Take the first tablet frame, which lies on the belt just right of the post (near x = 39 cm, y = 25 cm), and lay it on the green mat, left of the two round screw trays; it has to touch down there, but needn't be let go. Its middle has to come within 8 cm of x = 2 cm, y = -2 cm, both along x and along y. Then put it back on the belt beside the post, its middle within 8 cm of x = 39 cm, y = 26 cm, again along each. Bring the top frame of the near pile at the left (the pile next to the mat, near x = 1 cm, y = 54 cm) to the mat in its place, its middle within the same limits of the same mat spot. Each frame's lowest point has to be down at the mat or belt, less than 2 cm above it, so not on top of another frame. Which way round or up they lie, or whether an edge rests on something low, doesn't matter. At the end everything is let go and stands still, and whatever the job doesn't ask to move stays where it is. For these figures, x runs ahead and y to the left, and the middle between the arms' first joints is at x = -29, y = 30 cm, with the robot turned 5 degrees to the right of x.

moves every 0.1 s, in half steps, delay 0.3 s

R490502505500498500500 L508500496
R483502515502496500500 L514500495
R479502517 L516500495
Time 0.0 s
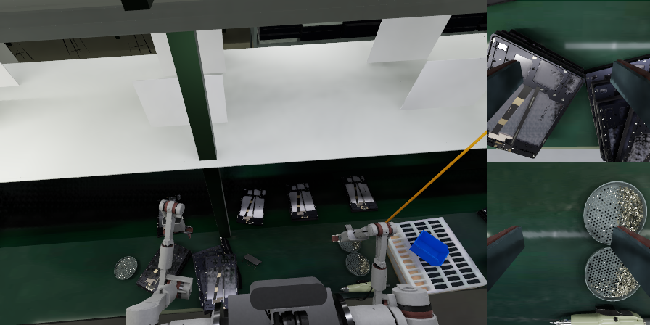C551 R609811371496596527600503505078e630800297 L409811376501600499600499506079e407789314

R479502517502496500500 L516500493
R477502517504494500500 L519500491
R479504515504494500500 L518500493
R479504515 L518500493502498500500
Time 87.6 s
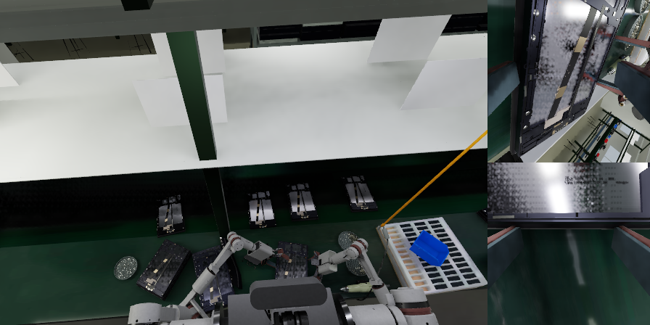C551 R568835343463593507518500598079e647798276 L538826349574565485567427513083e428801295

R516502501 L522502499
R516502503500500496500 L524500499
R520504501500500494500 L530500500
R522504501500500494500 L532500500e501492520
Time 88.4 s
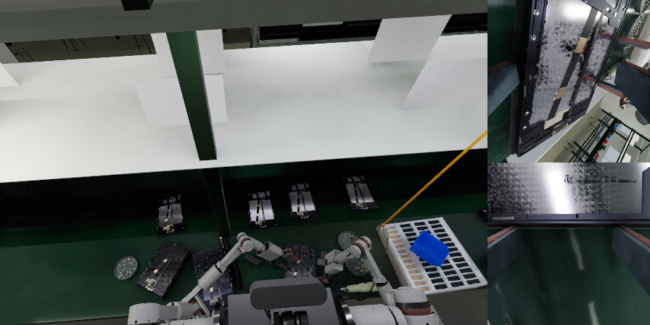C551 R579836343473596505518500598079e651796278 L549829349574565485567427513084e431799299

R508500500 L518498499e497494512
R506502500500500498500 L516500499e495494514
R508506500 L516504499
R508506502500500498500 L516502499
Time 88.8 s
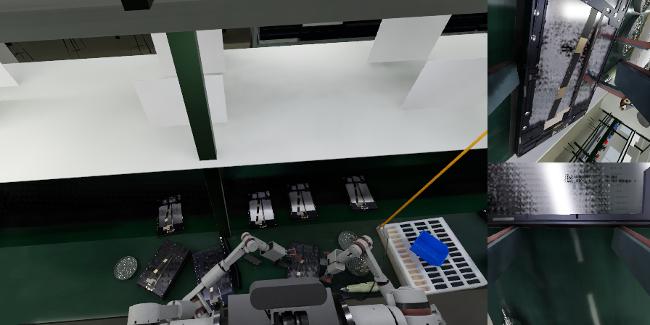C551 R584837343477597504518500598079e653795279 L553830349574565485567427513084e433798301

R506504500 L514500499
R504504500 L514500499
R504504502500500500500 L514500499
R504504500 L514500501
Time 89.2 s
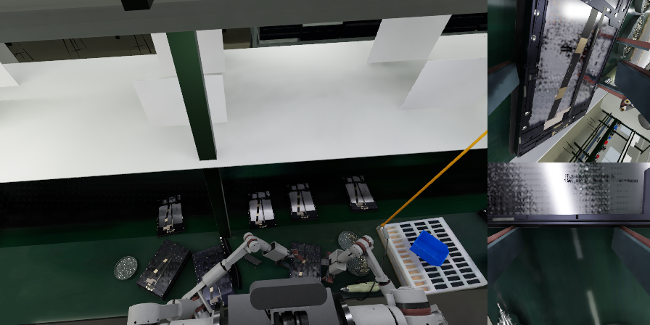C551 R586838343479598504519500598079e654795279 L556831350574565485567427513084e433797303

R504504500 L512498501e497496510
R502502502500500500500e494504500 L510498499e495496510
R500502502e492504502 L508500500
R498502500 L510500499
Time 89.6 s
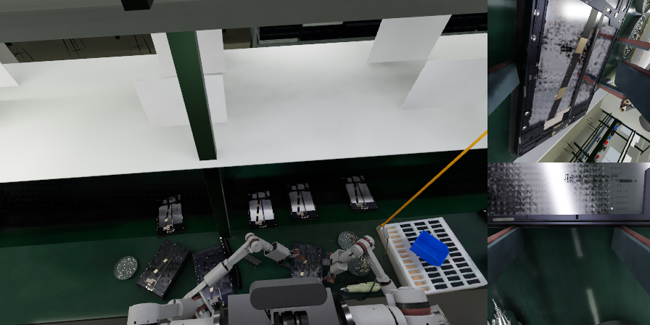C551 R588839343480598504519500598079e655794278 L558832350574565485567427513084e435797303

R500502500500500500500 L510498499
R500500500 L508498498
R498500500 L508498498
R498502500 L508498498
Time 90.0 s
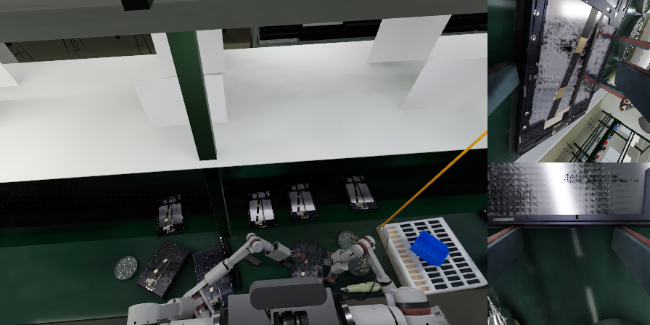C551 R589840343481598504518499598079e655794278 L559833350574565485567427513084e434796304

R500502500500500500500 L508498500
L508498500
R498502502 L508498498
R498502502 L508500498
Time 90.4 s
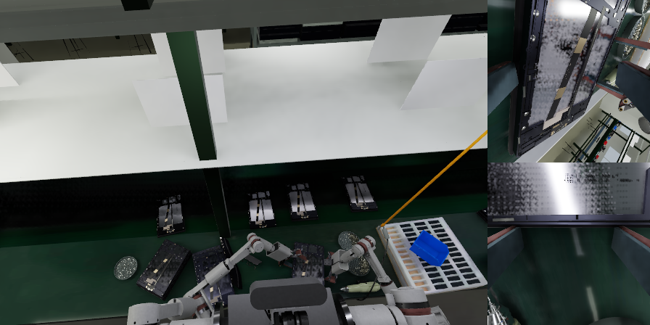C551 R590840343481598504518500598079e655794277 L560833350575565485567426513085e435796305

R498502500 L508500498
R498502500 L506500498
R498502500 L506500500
R496502502 L506500498
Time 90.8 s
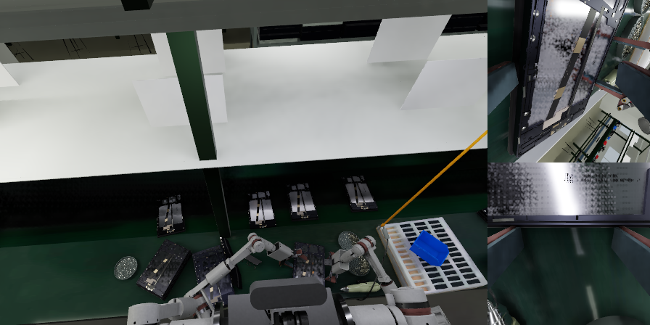C551 R591841343482598504518500598079e656794277 L561833350575565485566426513085e436796305

R494500502 L504498498
R494500500 L504498498
R496500500 L504498498
R496498500 L504498498
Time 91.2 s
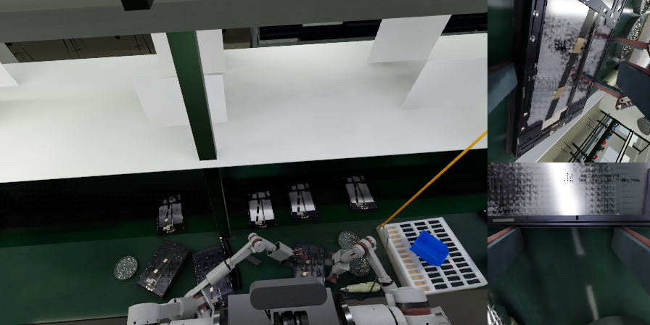C551 R591841343482598504518500598079e656794277 L561833350575564485566426513086e436796305

R494498500 L504498498500498500490
R494500502 L504498498
R494500502 L502498498500500498504e494498508
R494498500 L502498498e494498508
R494498500
R494500500 L504498498
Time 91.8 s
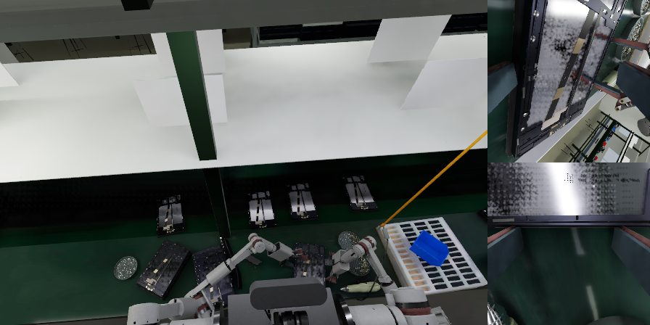C551 R592842343482598504519500598079e656794277 L561833350575564486566426514086e436796305

R494498500 L504498498
R504498498 L494498500
R512500497 L486498501
R516498497 L482496503
R518496497 L480496503
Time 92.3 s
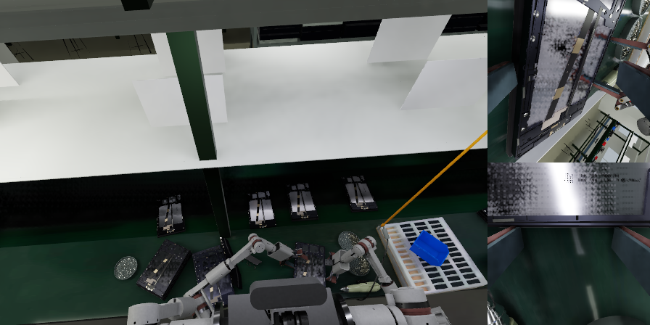C551 R592841343482598504519500598079e657794276 L561833350575564486566426513086e435796305

R512476505 L482474505
R503460512 L482456505
R497452522 L484446505
R497452520 L486448505
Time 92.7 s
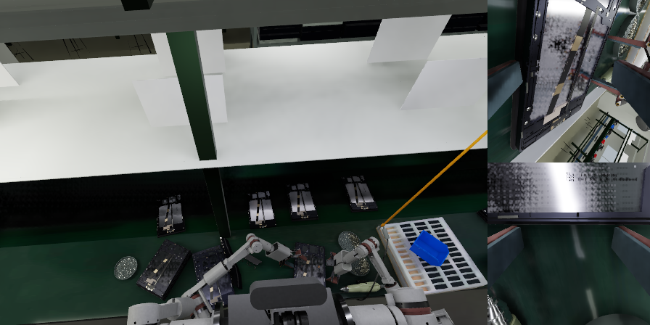C551 R592840343479598504518500598079e658793276 L559830350576563485565425513080e433796305

R497472514 L492470504
R498492506 L498492502
hold
hold
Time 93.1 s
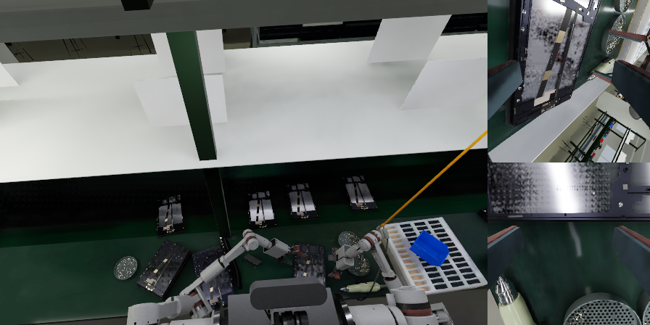C551 R593831346479598504518500598079e657793282 L557820350577562485564424513080e431795307

hold
hold
hold
hold
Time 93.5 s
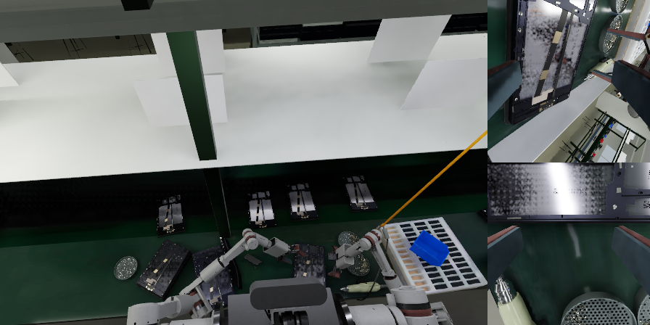C551 R593830346479598504518499598079e657793283 L556819351577562485564424513080e431795308

hold
hold
hold
hold
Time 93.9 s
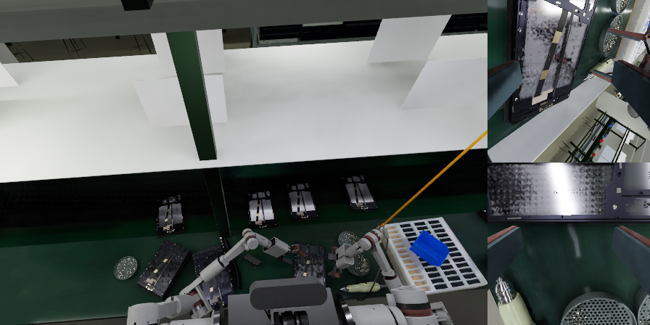C551 R593830346479598504518499598079e657793283 L556819351577562485564424513080e431795308

hold
hold
hold
hold
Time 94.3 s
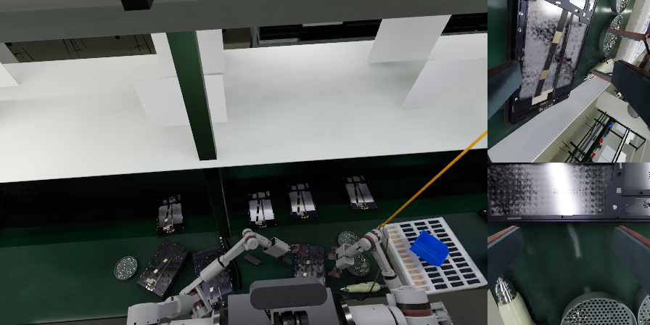C551 R593830346479598504518499598079e657793283 L556819351577562485564424513080e431795308

done
